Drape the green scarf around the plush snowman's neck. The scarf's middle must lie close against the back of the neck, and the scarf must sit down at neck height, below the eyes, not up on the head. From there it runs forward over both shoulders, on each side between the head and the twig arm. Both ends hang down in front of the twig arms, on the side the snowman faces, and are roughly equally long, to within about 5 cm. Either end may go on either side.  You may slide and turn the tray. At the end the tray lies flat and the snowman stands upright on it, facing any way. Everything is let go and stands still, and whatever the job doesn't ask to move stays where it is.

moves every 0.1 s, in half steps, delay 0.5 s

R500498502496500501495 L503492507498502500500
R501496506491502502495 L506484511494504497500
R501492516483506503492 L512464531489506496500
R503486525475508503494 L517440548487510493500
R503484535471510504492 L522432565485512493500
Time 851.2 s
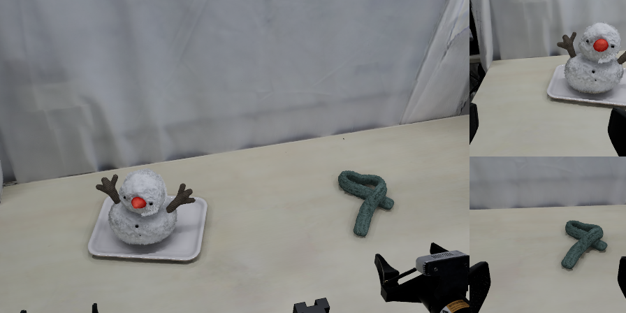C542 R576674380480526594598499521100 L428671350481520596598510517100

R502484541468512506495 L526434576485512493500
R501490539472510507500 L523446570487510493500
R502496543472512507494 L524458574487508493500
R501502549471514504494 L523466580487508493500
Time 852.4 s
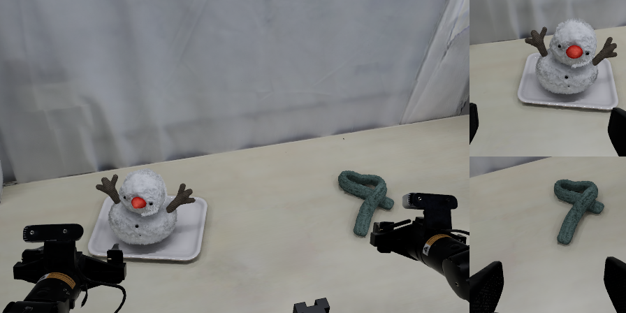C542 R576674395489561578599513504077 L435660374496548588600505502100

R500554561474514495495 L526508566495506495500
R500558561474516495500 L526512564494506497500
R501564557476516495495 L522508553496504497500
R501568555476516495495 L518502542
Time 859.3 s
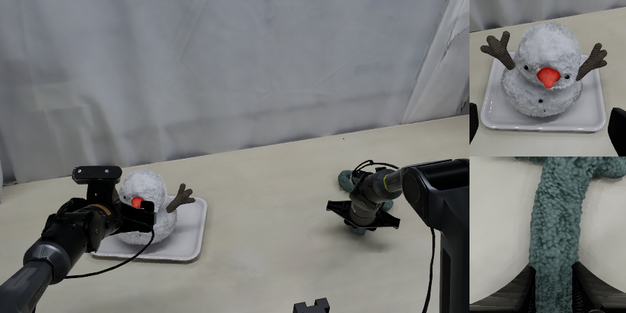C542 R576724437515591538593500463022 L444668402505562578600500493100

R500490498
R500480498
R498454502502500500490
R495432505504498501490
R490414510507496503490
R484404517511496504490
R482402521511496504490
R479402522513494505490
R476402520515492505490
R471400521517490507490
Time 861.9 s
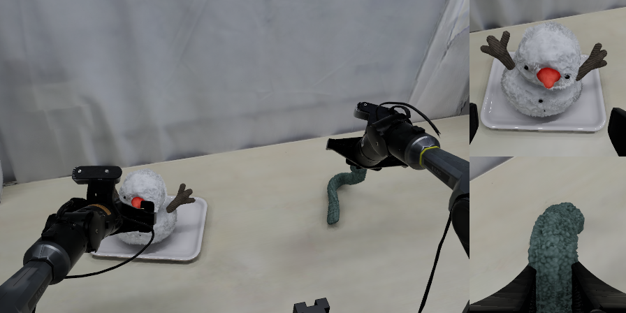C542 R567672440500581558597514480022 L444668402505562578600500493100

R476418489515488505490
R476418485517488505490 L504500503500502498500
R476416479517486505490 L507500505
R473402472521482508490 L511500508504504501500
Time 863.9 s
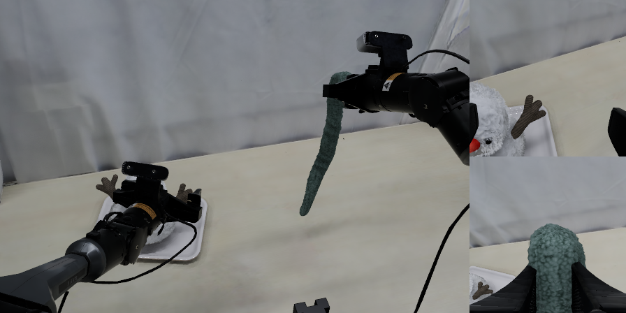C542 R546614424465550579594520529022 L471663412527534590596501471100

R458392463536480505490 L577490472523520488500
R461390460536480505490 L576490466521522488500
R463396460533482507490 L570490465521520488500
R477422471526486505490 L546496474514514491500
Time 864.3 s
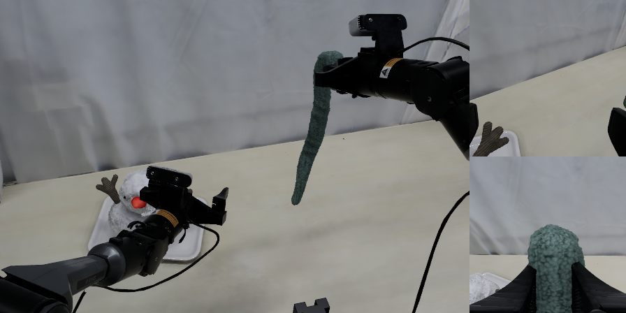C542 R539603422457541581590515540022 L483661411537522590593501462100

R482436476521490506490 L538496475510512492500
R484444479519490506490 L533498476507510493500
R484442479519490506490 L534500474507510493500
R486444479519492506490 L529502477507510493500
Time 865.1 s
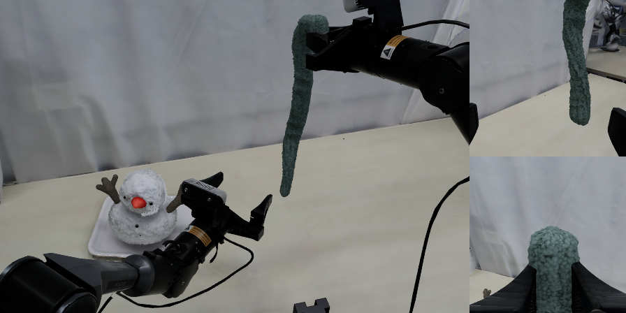C542 R530584414444523580582505556022 L504656404555499584584500445100

R492462488511494506490 L513506484503506496500
R492462488511496506490 L513506484503504496500
R494466491511496504490 L509506485
R493470493509496506490 L504508491
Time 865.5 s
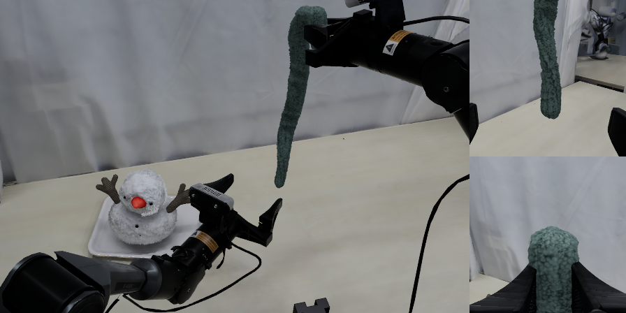C542 R528580412442518579581502559022 L508656402558494581581500442100

R497474495507498505490 L497508495
R497474495507498505490 L494510499
R496476497507498505490 L494510499
R496476497507498505490 L494510499
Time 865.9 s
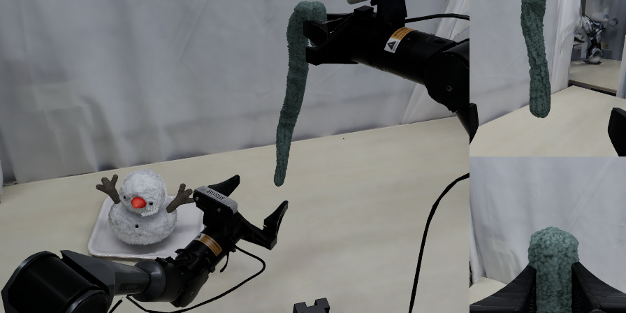C542 R527578411440516579580502560022 L510655400561491579579499439100

R496482497506498503490 L494508499
R496488499 L496504499
R498496500
hold
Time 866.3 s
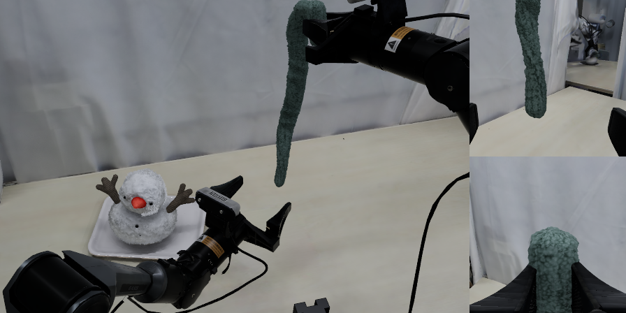C542 R527577410440516578580501561022 L511655399561491578579499438100

hold
hold
hold
hold
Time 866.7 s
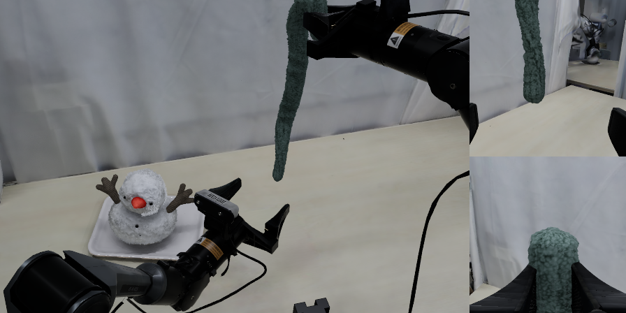C542 R527574410439512578579501561022 L511656399561491579579499439100

hold
hold
L504498509500502500483
L511498518500502500483
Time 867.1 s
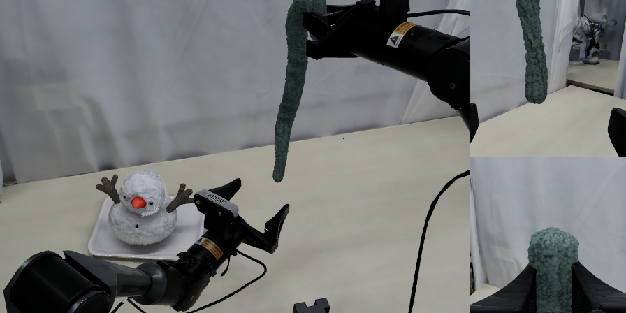C542 R527574410439512578579501561022 L511656399561491579579499439100

L525494539500502500475
L534488554502502500483
L529490550500500500491
L526494546498500502490
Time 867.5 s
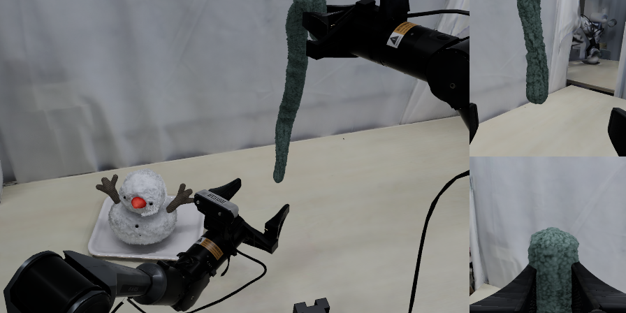C542 R527574410439512578579501562022 L511656399561491579579499439097

L523496539498500502491
L519496536498502502495
L516496532
L513496527
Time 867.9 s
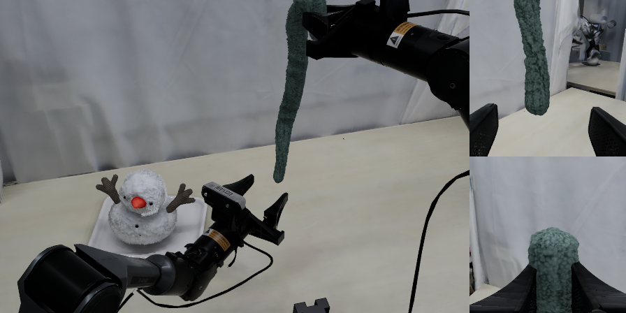C542 R527574410439512578579501562021 L514655404561490579579499439069

L512496523
L510496522
L510496522
L510496522
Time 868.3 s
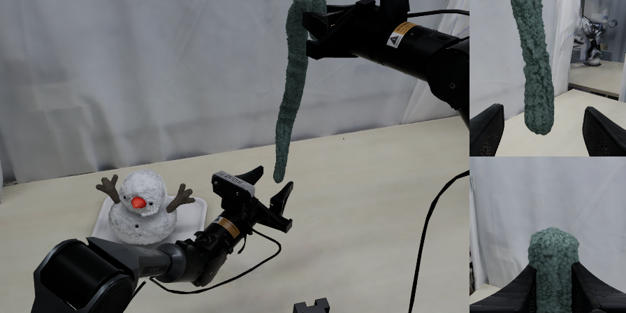C542 R527574410439512578579501562021 L518655410561491579579500439060

L508496520
L506496513498500500460
L502496509498500500460
L501496506498500500460
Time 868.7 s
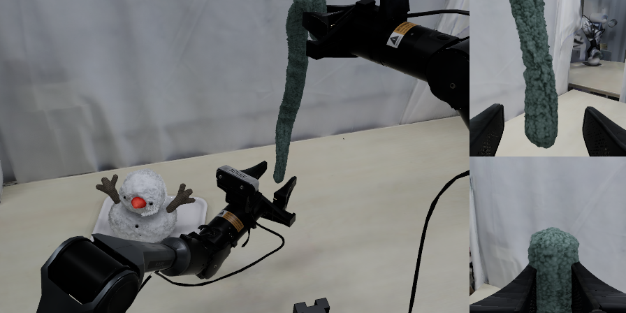C542 R527574410439512578579501562021 L520655413561491578579500438060

L501496506498500500472
L501496506498500500485
L501496504498500500485
L501498504500500500485
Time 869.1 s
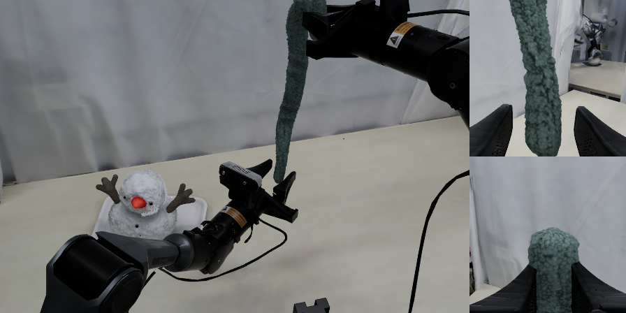C542 R527574410439512578579501562021 L521655415561491578579500438038

hold
hold
hold
hold
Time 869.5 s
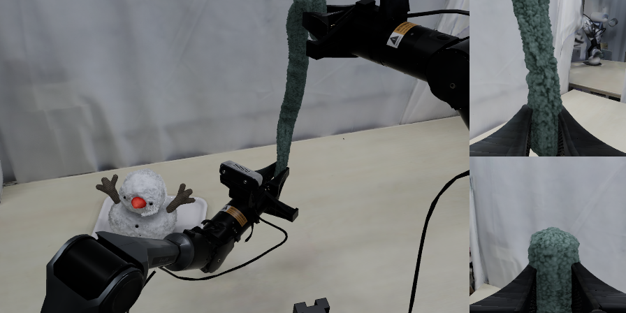C542 R527574410439512578579501562021 L521655416561492579579499439016

hold
R498502502 L497500504
R495504505 L495500507500498502490
R485512513496500499490 L482500527498492508490
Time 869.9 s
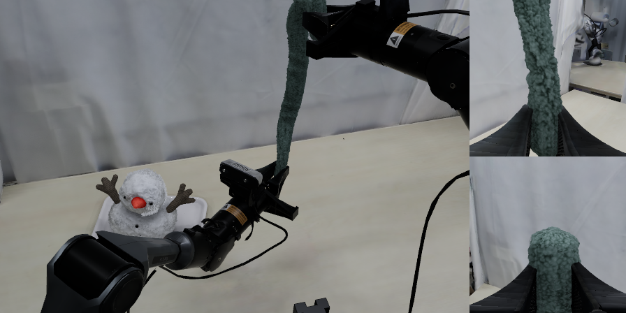C542 R527574410439512578579501562021 L521655416561492579579499439016

R477518524494500499490 L471502545496488511490
R467526534492500498490 L457502563495484517490
R464526538492500500490 L447504571494480519490
R465520534492500500490 L448506569494480521490
R465518534492500500490 L446506567492482521490
R465520534494500501490 L442506566492482521490
R465526534492500498490 L438506567490480518490
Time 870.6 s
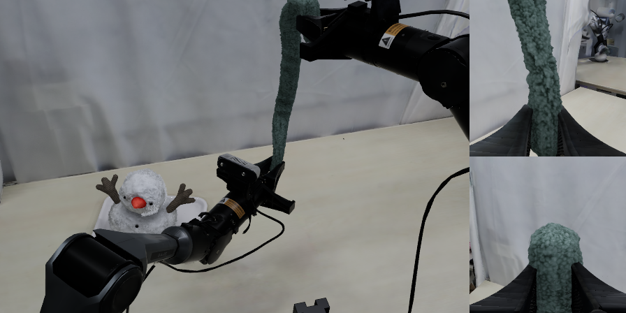C542 R524577412438515577578502562021 L518655421558495581581501442016

R475518524494500499490 L454506546493486515490
R473518525494500499490 L453504544491486515490
R470520527494500501490 L446504547491486517490
R463530532492502500490 L434502554488484518490
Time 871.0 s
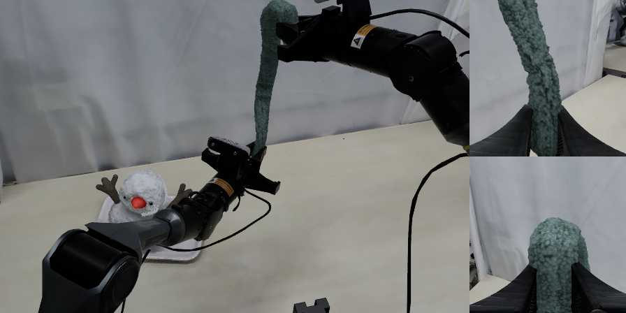C542 R518583418438520576578504562021 L510655432550503587586508450015

R473522523492502498490 L448502539491488513490
R473524523494502499490 L446502536489488512490
R471526525494500499490 L440502537489490514490
R464534530492500498490 L428500543486488518490
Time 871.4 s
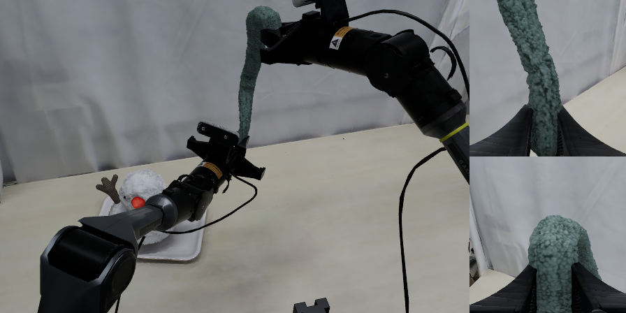C542 R512589424438525574578506563021 L500655442541512590589515457015

R471524523494500501490 L445500532489490514490
R469526523492500500490 L444500528489492512490
R467530524492502500490 L438500527487492514490
R460540527490502498490 L425498530485492515490
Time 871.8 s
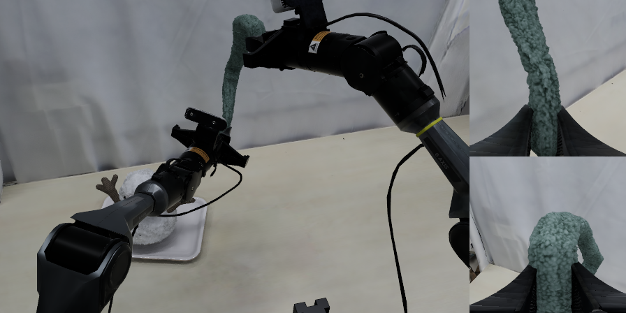C542 R507594428438530573578508562021 L492655448534519592591519463015

R471532521492502498490 L439498523488494512488
R471536521493500497490 L438498516486498511488
R467540522492500498490 L434496514484500511488
R460548527490500498490 L424494516483496513490
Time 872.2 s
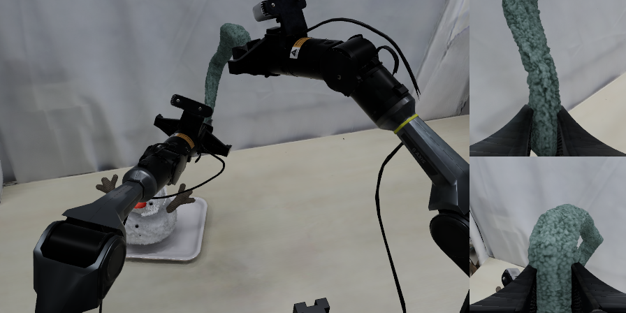C542 R501601432439534571578510562021 L481655454526527593591524467014

R470536519492502498490 L443496511488496510490
R468540518492502498490 L442496505486498509490
R466544518492502498490 L436498502484498511490
R461554521490502498490 L425494500481500513490
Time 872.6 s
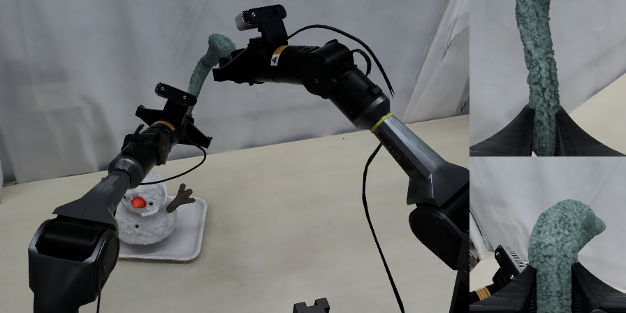C542 R495609436439539569578512561021 L470654459520536591591529469013

R472540517492502498490 L443494499486500509490
R472542517492502498490 L444494493486502509490
R470544517493502497490 L443494489486502509490
R464554517493500497490 L434494483482504511490
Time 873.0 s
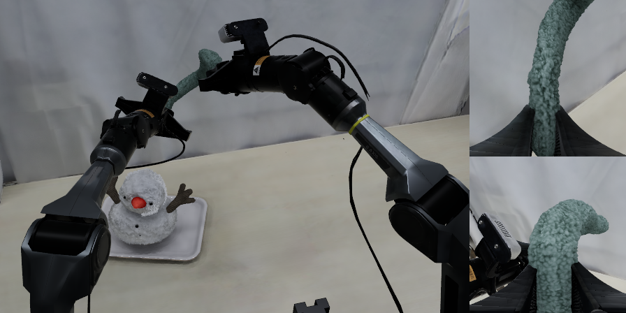C542 R489618440440545567578515561021 L459653461515544589589532469013

R473542511494500497490 L448494486486504508490
R475548511493502497490 L452498483487504506490
R473550513492502498490 L457500481485506505490
R467558514490502498490 L453502479482508507490
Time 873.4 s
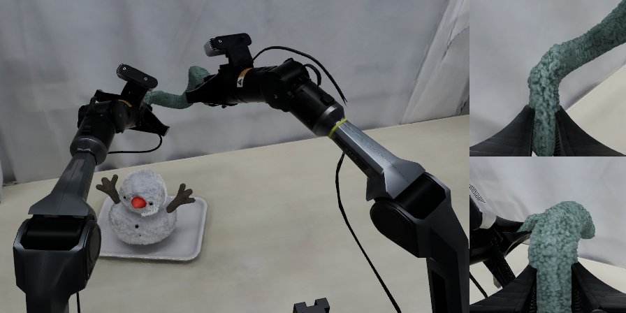C542 R484628443441550564579517559021 L447652461512552585588535467012

R478542510494502499490 L465502483487506506490
R480544508492502498490 L477516483487506506490
R480550508492504498490 L487528485485506505490
R478558510492504498490 L491536486481506504490
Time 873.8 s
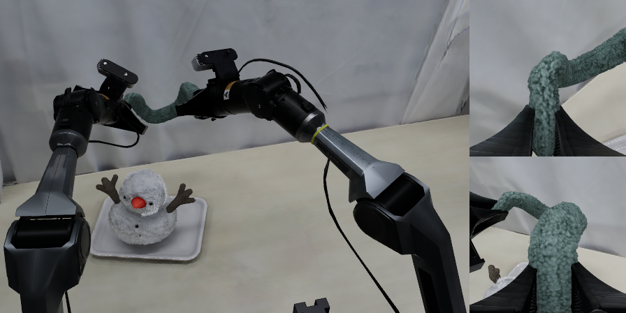C542 R479639445443555561579518559021 L437651459509559581586536464012

R480568510490504500490 L498554489478504506490
R479570512490504500490 L505568493478502508490
R484560511490504500490 L511570496480502506490
R486558508490504500490 L517570497481502504490
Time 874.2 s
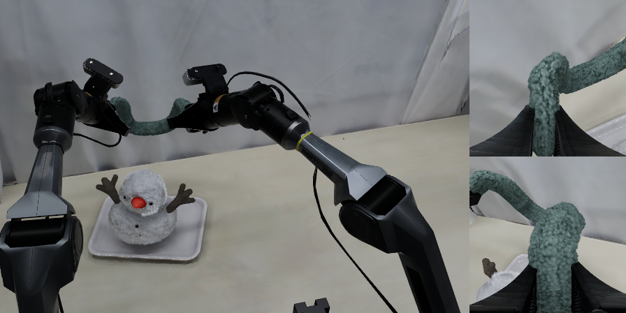C542 R474649447444559558580519557021 L430652457509565576584536459012

R486546508491504502490 L523562498483502503490
R487532506493502505490 L525554499485502501490
R489522506495502505490 L523542498487500502490
R491508504 L519528498492500500490
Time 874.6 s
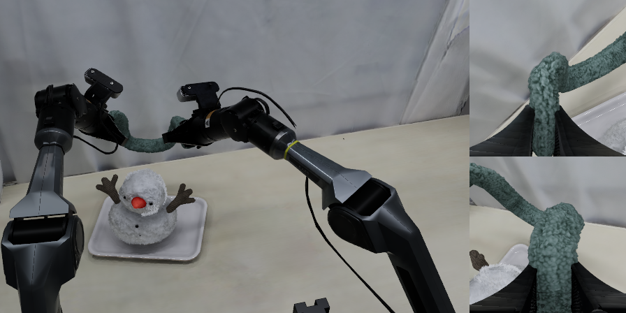C542 R471663448447564555581521554021 L428660455507573568582535455012

R491502504 L517520497494500501490
R491498504501502504490 L516518499
R493502505499502504490 L515520499494502501490
R495508505 L515522499494502501490
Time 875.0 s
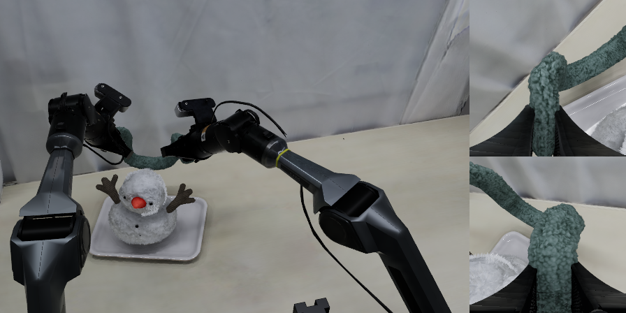C542 R470674449449569551582523552021 L429670455505579561581532452012

R495504505497502504490 L517522497494502501490
R493498503 L515516497
R493494503 L515510497
R496492501 L515510497496502499490
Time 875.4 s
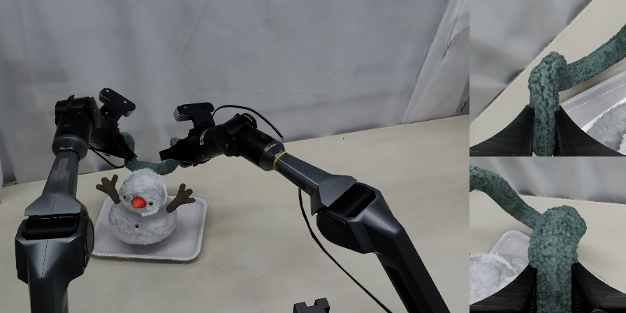C542 R469676449448569551582524551021 L430674455504581559581532451012

R498488502 L513510496
R497486504 L513508496
R497486504 L513504496
R498486502 L513500498
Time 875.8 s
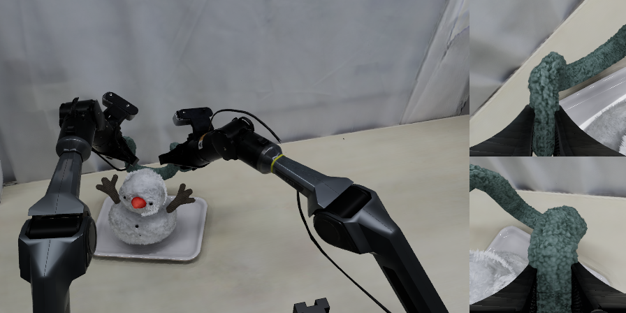C542 R469680449448570549583525551021 L430676456503582557581532450012

R496486501 L513500498
R498486502 L511500498
R498486502 L507500497
R498490502
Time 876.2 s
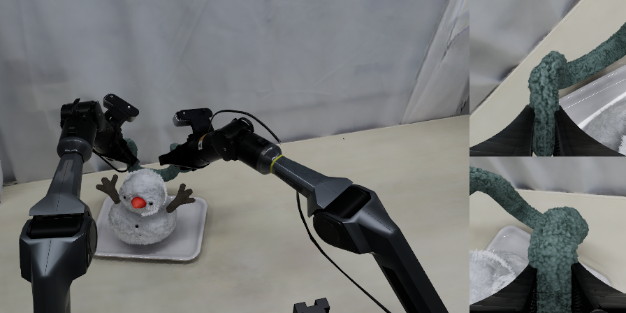C542 R468680449448570549583525551021 L431678455503582556581531450012

R500492500
R500496500
hold
hold
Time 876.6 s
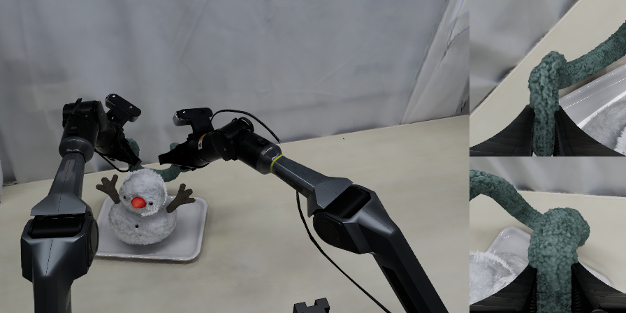C542 R468680449448570550583526550021 L432678455504583556581531449012

hold
R500498492498502498490 L500500492498498500490
R499498484494502497490 L498498487
R497498463491502494490 L496494471494498499490
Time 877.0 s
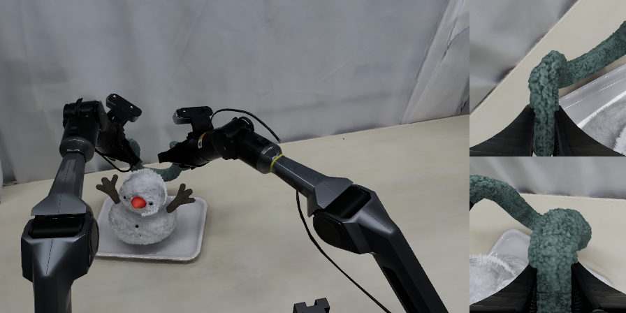C542 R468679450448569550583526550021 L432678455504583556580531449011

R492494446487502491490 L492488460492498498490
R490494427484502489490 L488484445490496498490
R490500415482502486490 L488486435488494498490
R496504438486502489490 L489488453492494498490
R498510436488502489490 L484492454493494497490
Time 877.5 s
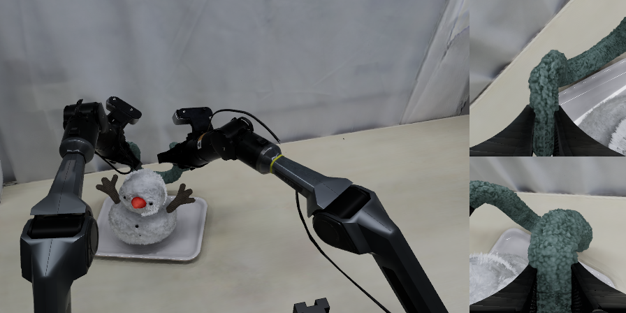C542 R468679448448570549583527549021 L432679453504584554581529449011

R497520430488504489490 L484494448491494496490
R499530420490504490490 L481500439489494496490
R494536413491504492490 L483502440491494494490
R495528442495502495490 L489500461495496495490
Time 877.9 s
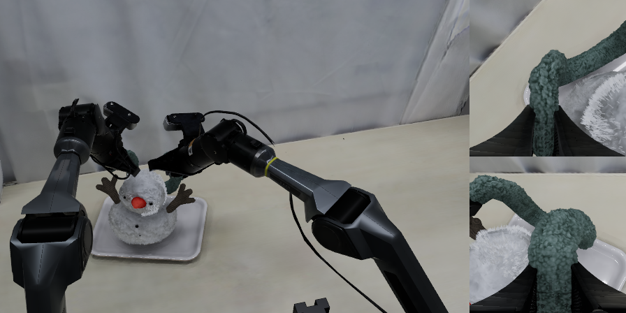C542 R465677437451575544584528546021 L432678445504587549582525448011

R493532450 L490504466497496493490
R494540448498500498490 L491508464499496494490
R495556444 L489516453500494492490
R491568443 L489522451500494492490
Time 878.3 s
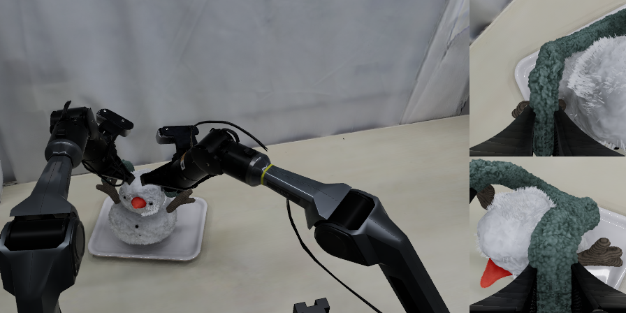C542 R464679426455580540586527543021 L430678436504590543583521449011

R491574451500498498490 L489532451502496490490
R494578460 L491542451502496488490
R499574473502496498490 L495554454502496488490
R501574484 L496562456502496488490
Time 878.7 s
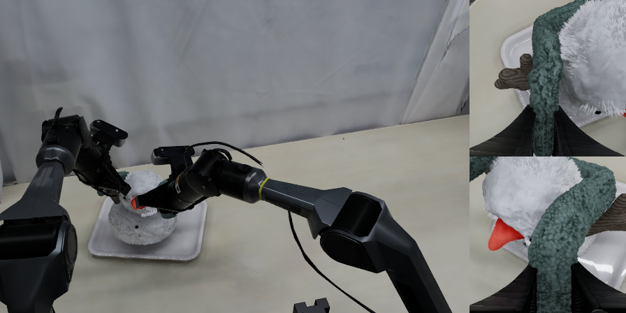C542 R462684416456581539587527542021 L430680428506592538586515451011

R503556493 L497540475503498493490
R505558497 L497544483505500493490
R506560499 L496552487505498493490
R508562500 L495564493505498493490
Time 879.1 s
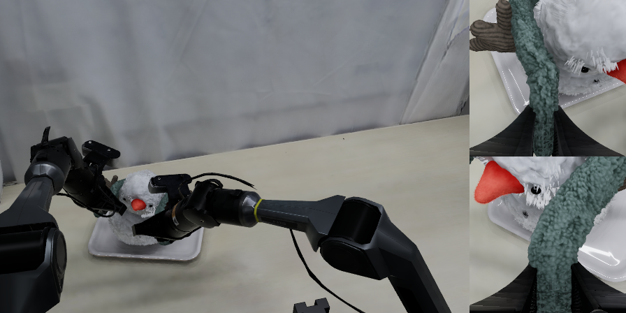C542 R461695408455581538587528541021 L429686418511593536588508453011

R510560500 L494564499503498493490
R510554500 L493562505503498494490
R510540500 L493544505
R510536500 L493540505
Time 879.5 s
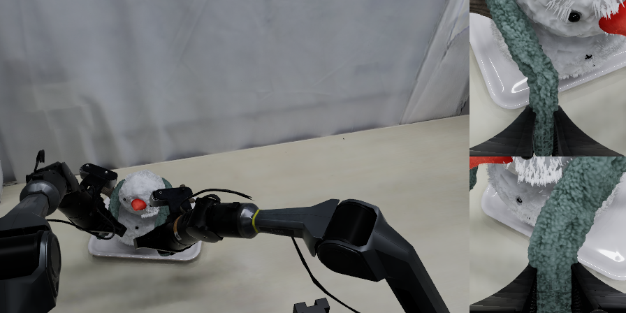C542 R460702407454580539586529543021 L429695411515592536589503454010

R510536500 L493538503
R510536500 L493540503500500498490
R511536498499498494490 L493538503
R511536498499498494490 L496536501
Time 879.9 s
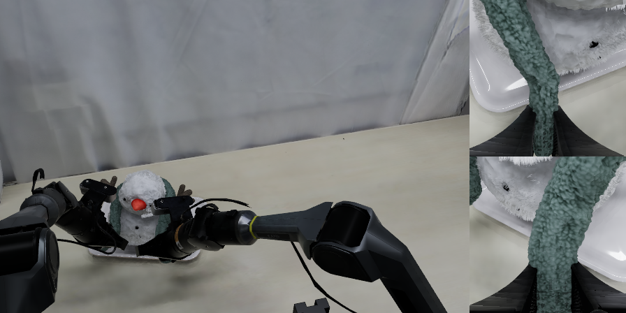C542 R460708407454580539586529543021 L430703410519591538589500455010

R512534500497498493490 L496532499
R512534500497500493490 L496532499498500498491
R514534501497500493490 L496532499
R514534501499500494490 L496532499
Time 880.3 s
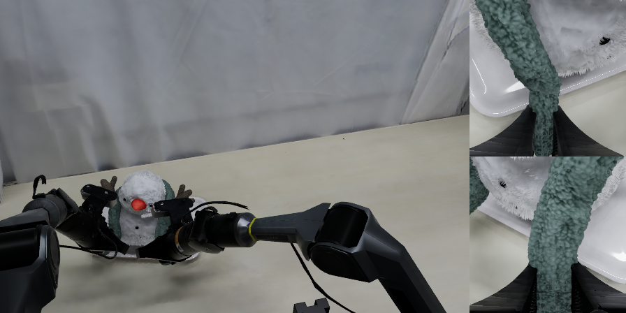C542 R460709407453579539585529543021 L429708411520590539590499456010

R514532501499500494490 L496528497
R514530503500500492490 L497524495
R514526503498500491490 L499520496
R514526501498500491490 L499520496
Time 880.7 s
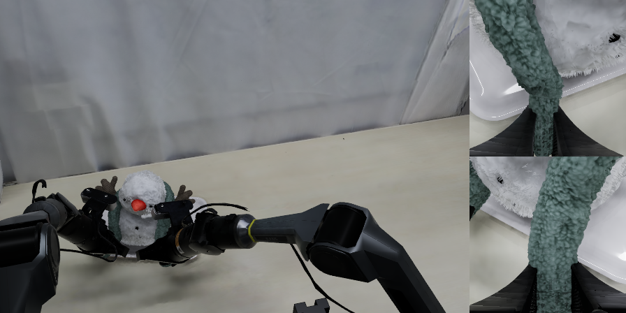C542 R460711407453579539585530544021 L429710412521590539590499456010

R514524501499500494490 L499520496
R512520500499502494490 L497518495
R510516500 L499516496
R506510501 L499512496
